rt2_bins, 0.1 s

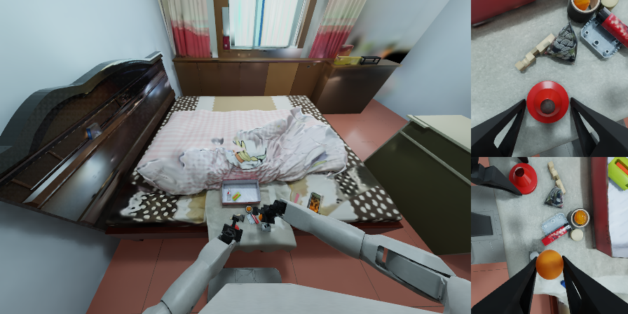R 427 -109 89, 3 34 -94, 100 -8 0, 40. L 372 76 15, 41 -15 -90, -34 -94 0, 75. Base. Camera 160 58 991, 66 0 -75, 0 -100 -1

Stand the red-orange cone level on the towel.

0 128 128 128 128 128 128 153 128 128 128 128 128 128 0 128 128 128
